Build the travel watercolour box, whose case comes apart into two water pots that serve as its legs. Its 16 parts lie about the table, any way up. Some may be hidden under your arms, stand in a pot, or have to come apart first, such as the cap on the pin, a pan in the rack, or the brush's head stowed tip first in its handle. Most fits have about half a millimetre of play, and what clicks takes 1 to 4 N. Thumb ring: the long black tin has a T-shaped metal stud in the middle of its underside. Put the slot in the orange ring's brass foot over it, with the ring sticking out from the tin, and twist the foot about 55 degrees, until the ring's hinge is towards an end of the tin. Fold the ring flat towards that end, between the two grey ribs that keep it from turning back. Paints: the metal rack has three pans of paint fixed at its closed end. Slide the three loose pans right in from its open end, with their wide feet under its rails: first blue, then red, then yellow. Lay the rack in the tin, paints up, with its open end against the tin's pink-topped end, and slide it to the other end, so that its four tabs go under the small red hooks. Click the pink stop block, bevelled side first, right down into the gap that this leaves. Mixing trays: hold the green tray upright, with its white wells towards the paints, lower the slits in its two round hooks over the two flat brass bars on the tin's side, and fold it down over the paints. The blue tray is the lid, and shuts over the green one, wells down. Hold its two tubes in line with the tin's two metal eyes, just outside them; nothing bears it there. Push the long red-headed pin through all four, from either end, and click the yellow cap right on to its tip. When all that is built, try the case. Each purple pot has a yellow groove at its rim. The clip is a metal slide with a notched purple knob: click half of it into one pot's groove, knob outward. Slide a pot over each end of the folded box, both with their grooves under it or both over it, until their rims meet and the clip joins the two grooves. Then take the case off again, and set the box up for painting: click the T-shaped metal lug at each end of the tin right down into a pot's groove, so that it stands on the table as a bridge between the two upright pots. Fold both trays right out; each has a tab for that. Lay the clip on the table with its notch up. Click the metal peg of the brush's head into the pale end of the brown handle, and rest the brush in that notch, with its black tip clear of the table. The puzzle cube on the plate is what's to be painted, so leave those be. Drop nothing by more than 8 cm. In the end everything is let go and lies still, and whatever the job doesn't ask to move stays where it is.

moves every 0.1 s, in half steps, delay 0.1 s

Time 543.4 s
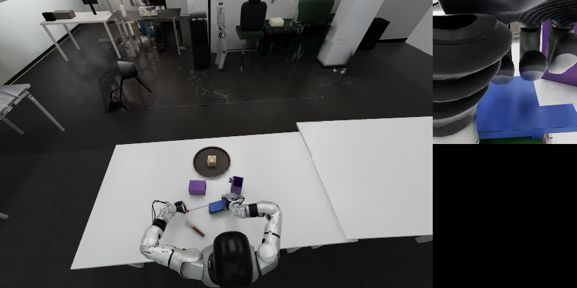C550 R509753347476596489523494403051e559702320 L453756338560575471478550584013e431698287

R494500496 L511502504
R494500496 L510502502
R494500496 L510502502
R494500496 L510502502
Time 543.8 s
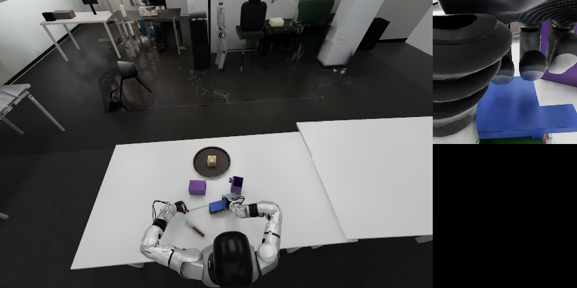C550 R509753347476597489522494403051e559702320 L453757338560575472478549584013e432698287

R493500495 L509500500
R493500495 L507500501
R493500495 L507500501
R491500495 L506500499
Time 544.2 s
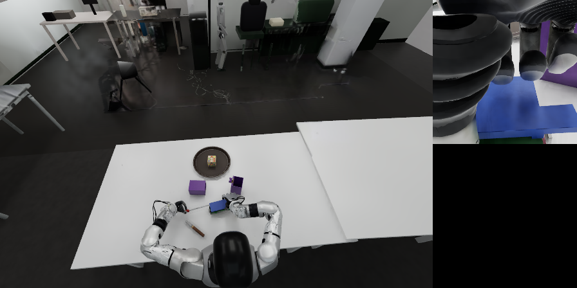C550 R509753348477597489522495403051e559702320 L454757338560575472478549584013e432699287

R491500495 L506500499
R491500495 L506500499
R492500497 L504500500
R494500496 L504500500
R494500496 L504500500
R491500495
R491500495
R491500495
R492500497 L500500500
R494500496 L497500499
R494500496 L495500498
R491500495 L491500500
R491500495 L488500499
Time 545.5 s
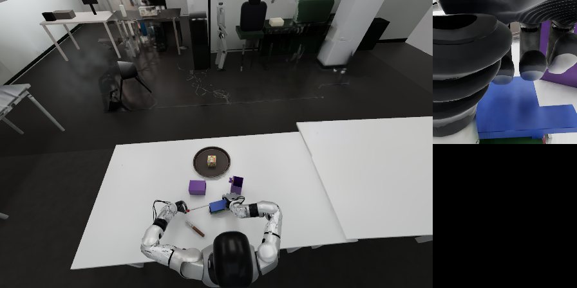C550 R509753348477597489522494403051e559702320 L454757339560575472479549585013e432699287

R491500495 L486502498
R492500497 L485502496
R492500497 L485502496
R494500496 L485502496
